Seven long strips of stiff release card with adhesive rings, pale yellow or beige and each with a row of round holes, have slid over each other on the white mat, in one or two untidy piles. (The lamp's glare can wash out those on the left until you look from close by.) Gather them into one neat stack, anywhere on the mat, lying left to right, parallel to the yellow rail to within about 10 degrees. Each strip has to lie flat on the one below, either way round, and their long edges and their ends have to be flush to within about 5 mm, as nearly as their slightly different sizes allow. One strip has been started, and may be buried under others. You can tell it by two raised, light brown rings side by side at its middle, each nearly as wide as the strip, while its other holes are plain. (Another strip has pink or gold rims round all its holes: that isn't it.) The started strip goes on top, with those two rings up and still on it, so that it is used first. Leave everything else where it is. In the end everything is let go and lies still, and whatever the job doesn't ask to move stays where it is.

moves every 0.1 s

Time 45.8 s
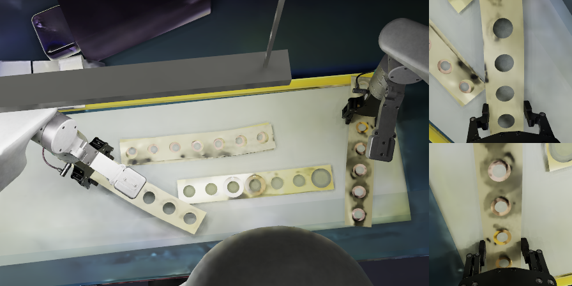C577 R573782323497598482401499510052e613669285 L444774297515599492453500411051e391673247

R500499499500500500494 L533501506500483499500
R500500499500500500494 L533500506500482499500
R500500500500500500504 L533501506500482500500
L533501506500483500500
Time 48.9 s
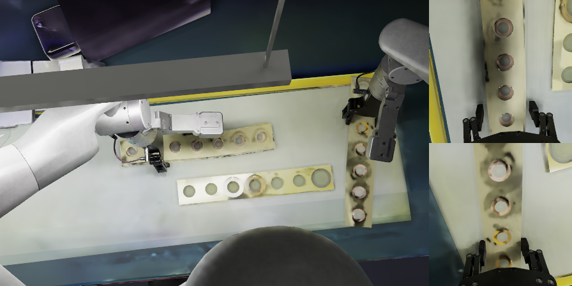C577 R573782323497598482401499510052e613669285 L472780309518598502510500401068e403686262

L500500499
hold
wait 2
R500489500 L499490500
R500478500 L499480500
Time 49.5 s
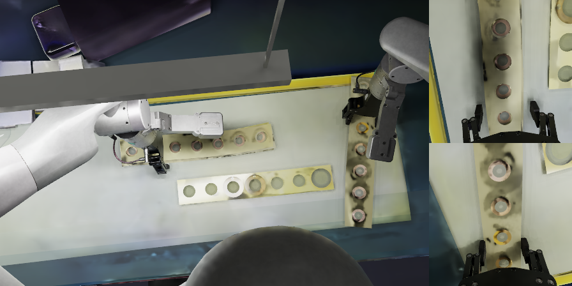C577 R573780323497598482401499510052e614668284 L472778308518598502510500401070e402685261

R496476500501502500500 L485482501501500499460
R490479499501505500500 L472488501501500498460
R492485499500504500500 L473494500500499499472
R488493499500506499500 L473497499500499499491
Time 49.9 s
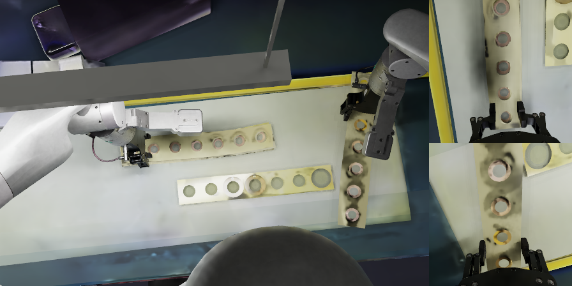C577 R570772322496598482401499517052e615664283 L463773308520598502510500401031e397681255

R482499497501511499500 L468498498501500498500
R479500496500511500500 L465499498
R479500496500511500500 L466499498500500498500
R477501495500511500500 L465499498
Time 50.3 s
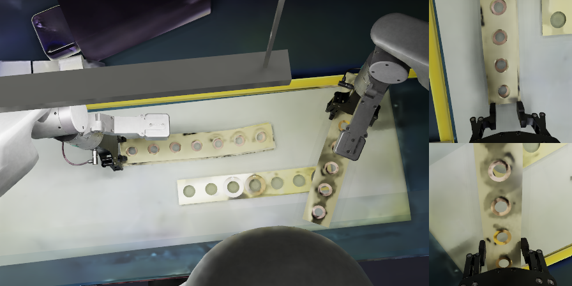C577 R561772321493599484406499535052e613664284 L450773306524597503509501400031e391678247

R477502493499510500500 L464500499500498499500
R474502493499512500500 L467500499500499498500
R468502492500515500500 L467500499
R466502491500516500500 L479500499
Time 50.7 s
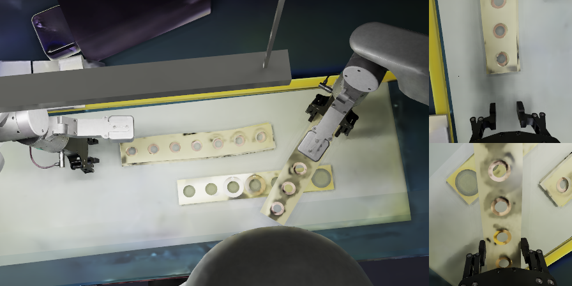C577 R550773319491599486416500554052e611665287 L437773305526597503510501400031e388676240

R465502491499517501500 L493500500
R465502491499517501500
R465502491500516500500
R465502490500516500500
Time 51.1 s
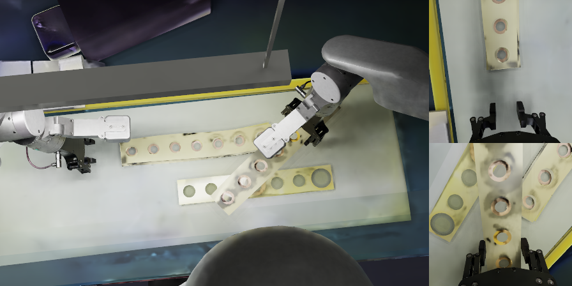C577 R536773316487599489434499575052e606668290 L437773305525597503510501401031e388675239

R465502490499516501500
R465502490499516501500
R465502491500516500500
R464502490499516500500
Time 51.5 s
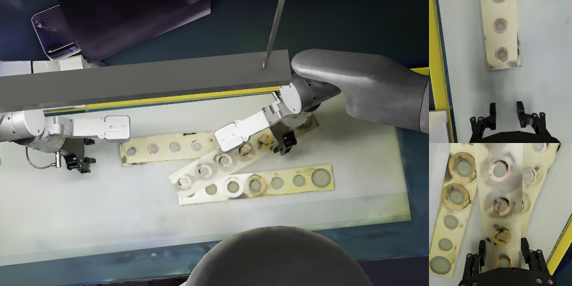C577 R523773313485599493456499590052e601672293 L436773305525597503510501401031e388675239

R465502490499516501500
R478502492500509501500e492518502
R481502492499507501500e493517501
R480502493499510501500
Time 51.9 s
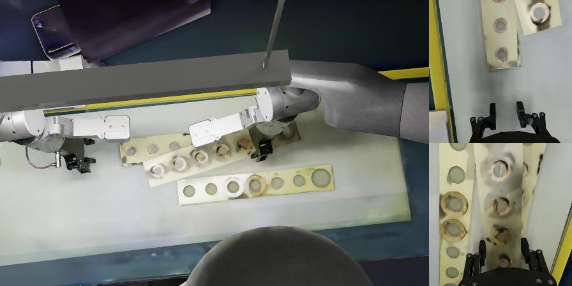C577 R513774311483599496472499596052e596679294 L436773305525597503510501401031e388675239

R479502493499509501500
R485502494499506500500
R488502496499505500500
R489501496500505501500
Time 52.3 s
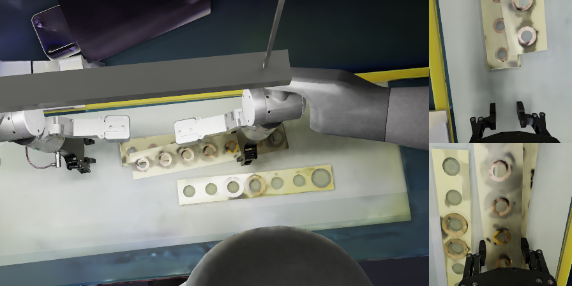C577 R508774310483599498482499598052e593683294 L436773305525597503510501401031e388675239

R490501496500504501500
R490501495499503500500e493502502
R491501497499503500500e492500503
R493500500500503500500
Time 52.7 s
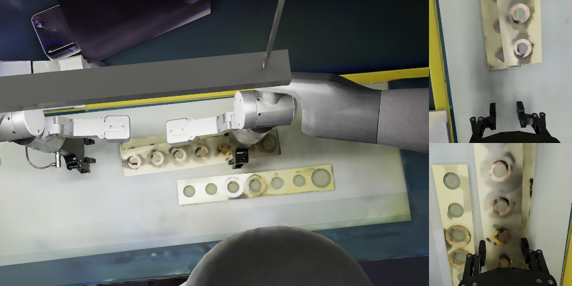C577 R505774309483599498487499599052e591685295 L436773305525597503510501401031e388675239

R493500499500504500500
R494501498
R497501497
Re499495502
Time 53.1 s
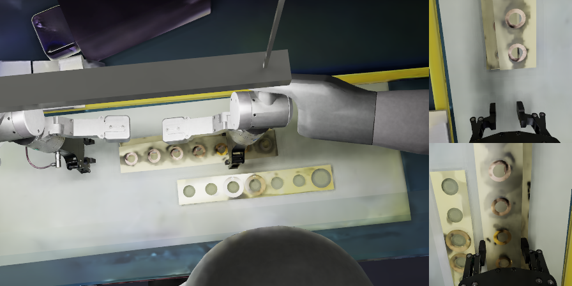C577 R503775308483599498490500599052e590686295 L436773305525597503510501401031e388675239

Re499494502
R499499502
hold
hold
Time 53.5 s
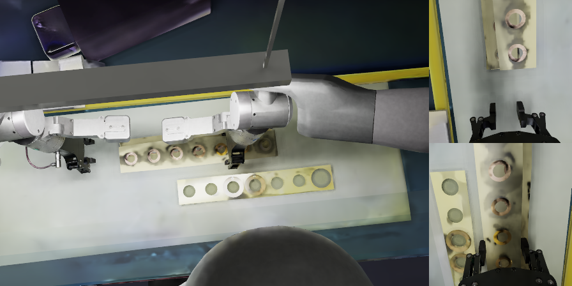C577 R503774308483599499490499599052e589685295 L436773305525597503510501401031e388675239

hold
hold
hold
hold
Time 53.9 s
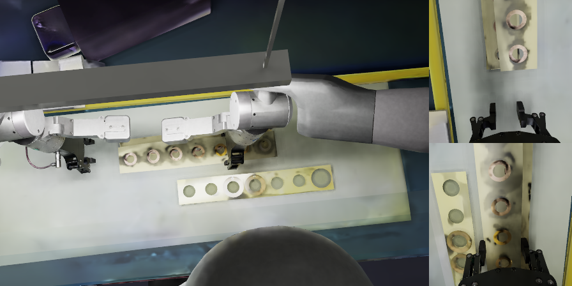C577 R503774308483598498490500599052e589685295 L436773305525597503510501401031e388675239

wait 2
R499506508
R499511516
R500513512
R500514505
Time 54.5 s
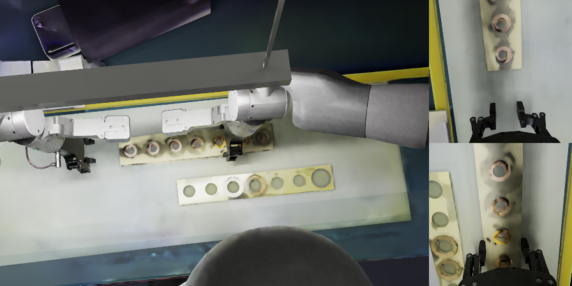C577 R502778313482598499490499599052e587685296 L436773305525597503510501401031e388675239

R500510500
R501505498e499497501
R500501499500500500520e500496501
R500499501501500500520
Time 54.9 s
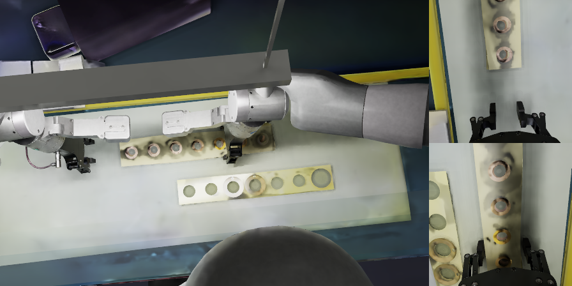C577 R502780313483598499490500599063e586685296 L436773305525597503510501401031e388675239

R500500500500500500514
hold
hold
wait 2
R501489499
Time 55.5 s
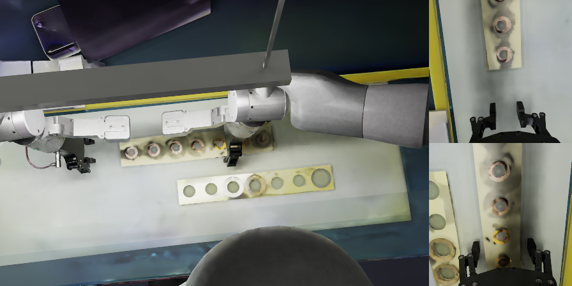C577 R503780312483598498490500599071e587685296 L436773305525597503510501401031e388675239

R502479499
R513483494
R526493487
R529498485e527489491
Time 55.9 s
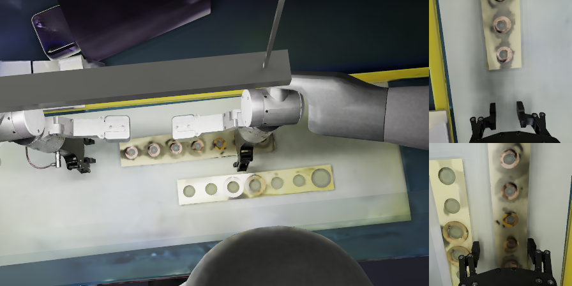C577 R509775308482598498490500599071e594682294 L436773305525597503510501401031e388675239

R530501484e526487490
R531499485
R532500483
R531501483
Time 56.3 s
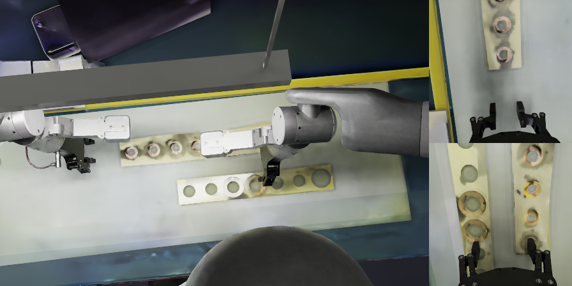C577 R521775301483598498490500599071e605678289 L436773305525597503510501401031e388675239

R529501484
R524500487
R519499490e515488490
R512499495e508488495
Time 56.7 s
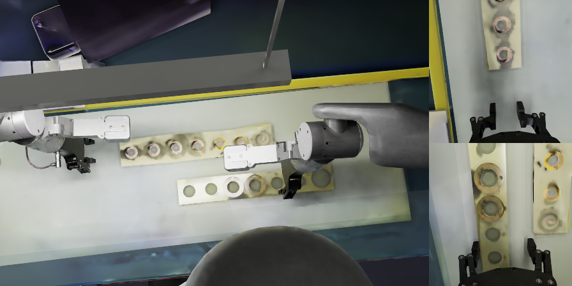C577 R530775296483598498490500599071e612676284 L436773305525597503510501401031e388675239

R510499498
R510499496
R510500495
R508500497
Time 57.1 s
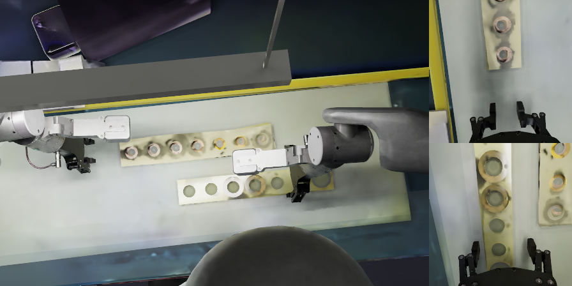C577 R533775294483598498490500599071e615674282 L436773305525597503510501401031e388675239

R507500497
R506500497
R506500497e503491498
R506499497e503490498
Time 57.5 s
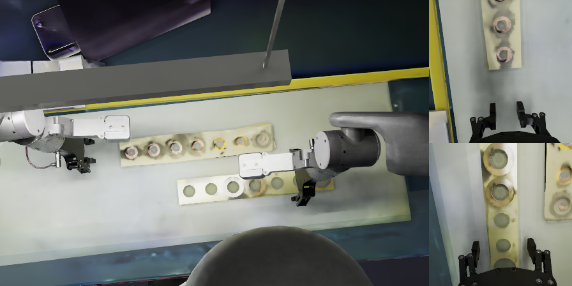C577 R536776293483598498490500599071e617672281 L436773305525597503510501401031e388675239

R504498501
hold
hold
hold
R500505500
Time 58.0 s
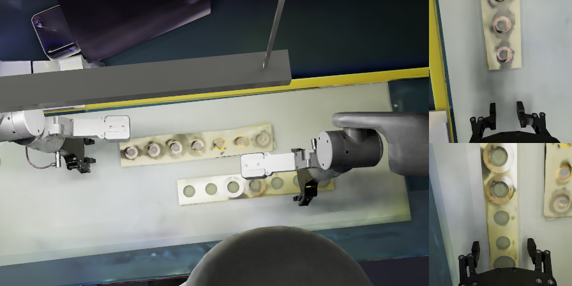C577 R536776293483598499490500599071e617671281 L436773305525597503510501401031e388675239

R500510500
R501512498
R500510497
R500509498
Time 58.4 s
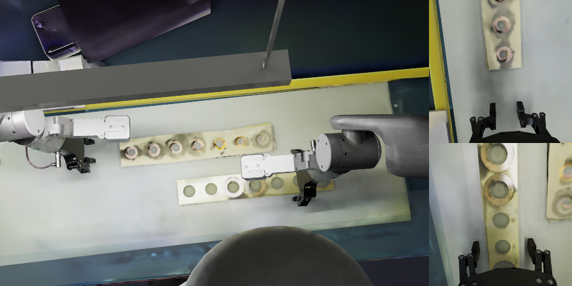C577 R537779293482598499490499600071e616673281 L436773305525597503510501401031e388675239

R500508498
R500506499
R500506499
R500507499
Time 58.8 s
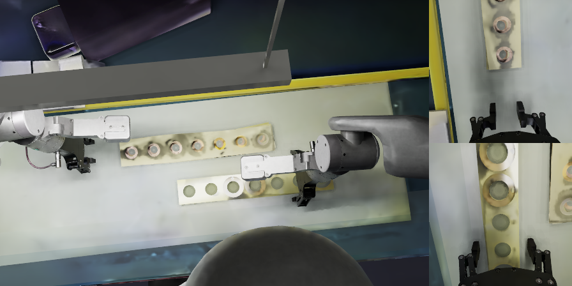C577 R537781293482598499490499600071e616674282 L436773305525597503510501401031e388675239

R500505498
R499502498
R499501499500499500469
R499501499500499500469
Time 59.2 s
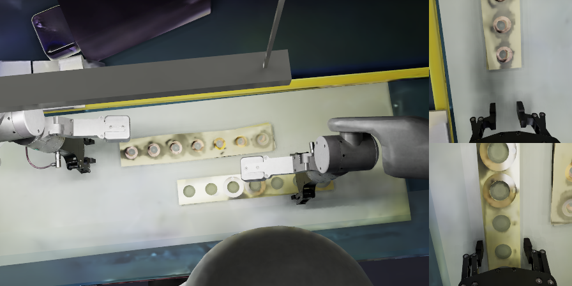C577 R537782293483598499490499599053e616674282 L436773305525597503510501401031e388675239

R500501499500500500480
R500500499500500500494
R500500499500500500494
R500500499500500500494
R500500499500500500504
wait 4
R500491500
R500481501
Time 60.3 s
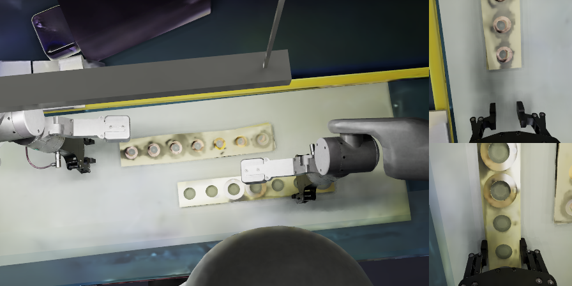C577 R537780292483599498489500599047e615674282 L436773305525597503510501401031e388675239

R488478511
R476481520
R481489514
R480496514
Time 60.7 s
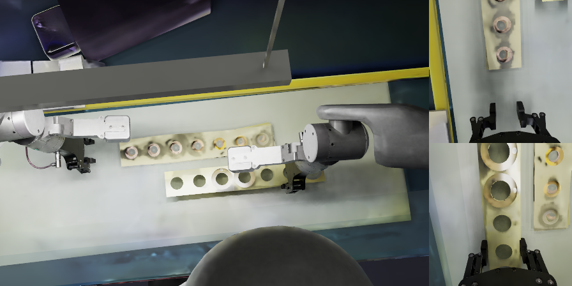C577 R530775297483598499490500599047e611672285 L436773305525597503510501401031e388675239

R475500519
R471500519500499501490
R472500517
R473500516500500500504e473497517
